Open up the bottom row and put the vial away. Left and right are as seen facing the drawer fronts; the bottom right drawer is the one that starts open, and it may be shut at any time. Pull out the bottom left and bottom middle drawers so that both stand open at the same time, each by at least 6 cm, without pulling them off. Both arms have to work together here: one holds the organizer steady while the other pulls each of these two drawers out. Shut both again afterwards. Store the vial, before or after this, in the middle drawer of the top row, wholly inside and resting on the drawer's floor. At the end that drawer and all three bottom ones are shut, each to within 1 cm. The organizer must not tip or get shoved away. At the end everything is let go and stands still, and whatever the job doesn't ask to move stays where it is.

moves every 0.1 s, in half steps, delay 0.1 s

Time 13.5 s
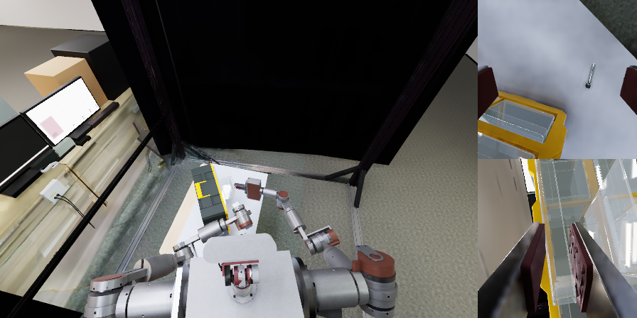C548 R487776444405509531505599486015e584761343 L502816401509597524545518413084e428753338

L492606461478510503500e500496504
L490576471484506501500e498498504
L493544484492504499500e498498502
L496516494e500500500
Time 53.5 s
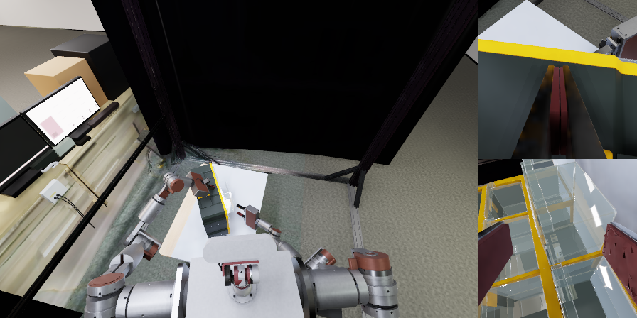C548 R490825431423520560501595469060e581773321 L456767434562572531545499410000e372743345

R505500552491494485500e522476570
R514500555495498486500e520476563
R515500541497500488500e513482543
R507498518e505492516
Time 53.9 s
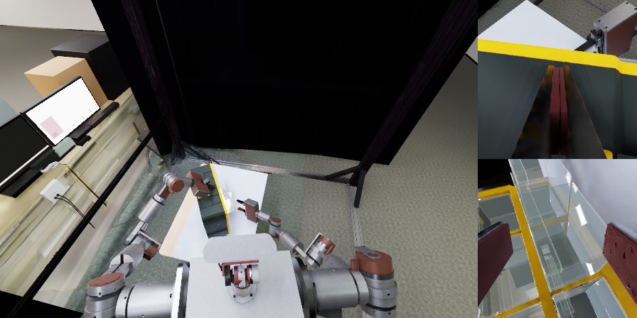C548 R492825441424531557511592464060e585769331 L456767434562572531545499410000e372743345

R502500504
hold
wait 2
R490502501500500500495
R482504503500500500495 L498506500
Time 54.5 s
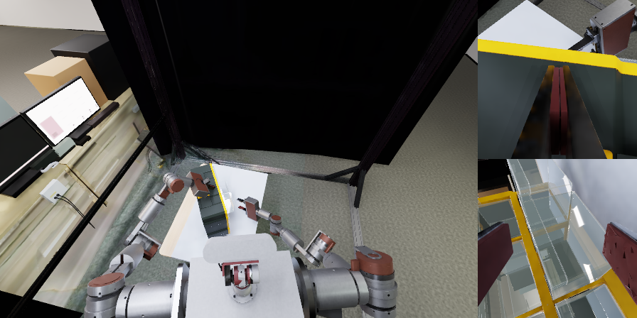C548 R492826441424533557513592463057e584768333 L456767434562572531545499410000e372743345

R476502502500498500495 L498506500
R476502502 L498504500
R480502499 L498504500
R484500495 L498504500
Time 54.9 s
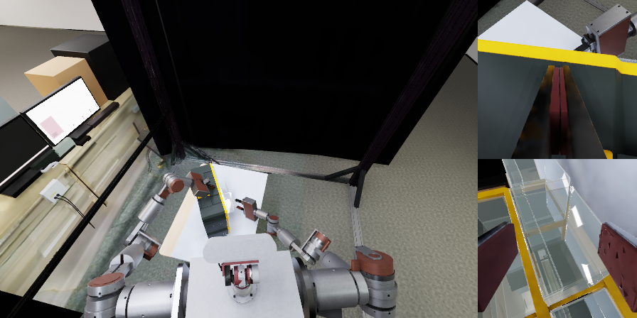C548 R487827442424533556513592464053e579767334 L456767434562572531545500410000e372743345

R486500495 L498504500
R486500495
R492500497 L498504498
L498504498
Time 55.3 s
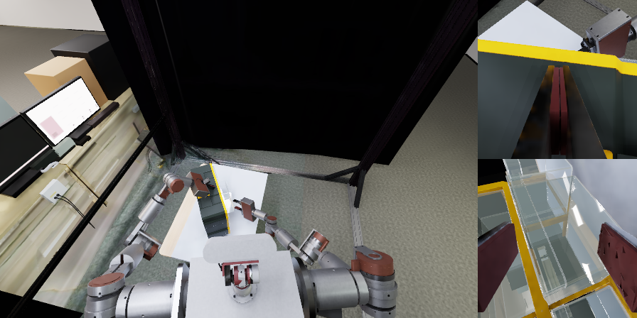C548 R485826441424532556513592464053e578766334 L456767434562572531545500410000e372743345

R500500500500500500495 L498504500
R498498500500500500495 L498504500
R498498500500500500494 L498504500
R500500500500500500494
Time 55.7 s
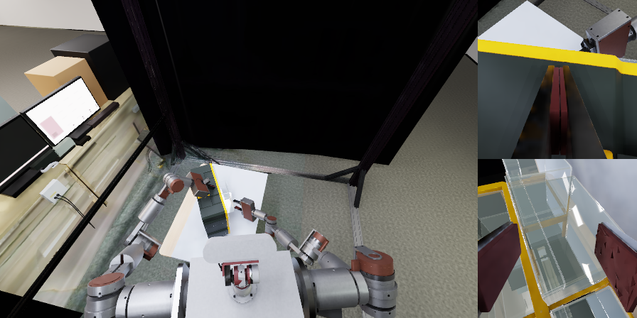C548 R485827441424533556513592464046e577766334 L456767434562572531545500410000e372743345

R500502500500500500494 L498504498
R500500500500500500494 L498504498
R500500500500500500494 L498504500
R500500500500500500494 L498504500
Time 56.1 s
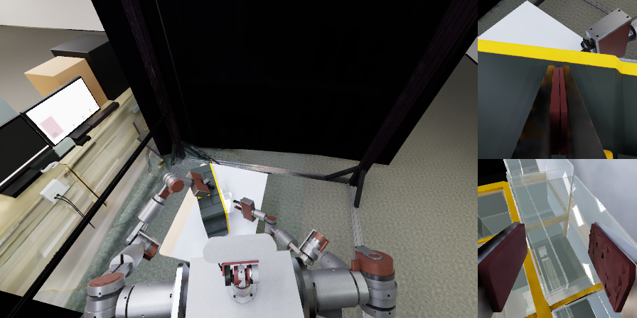C548 R485826441424532556512592464038e577766334 L456767434562572531545500410000e372743345

R500500500500500500494 L498504500
R500500500500500500494 L498504500
R500500500500500500494 L498504500
R500500500500500500494 L498504498
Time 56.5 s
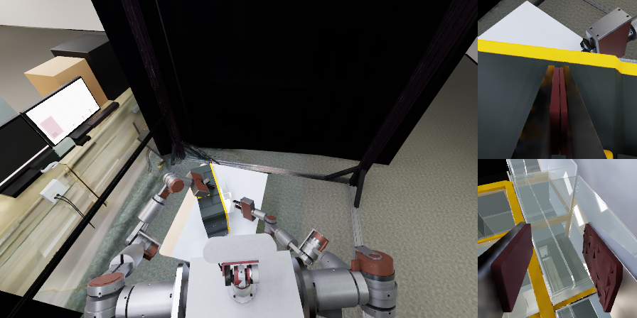C548 R484825442423532556512593464031e577766334 L457767434562572531545500410000e372743345

R500500500500500500494 L496502498
R502502500500500500494 L496504500
R502502500500500500494 L498504500
R500502500500502500494
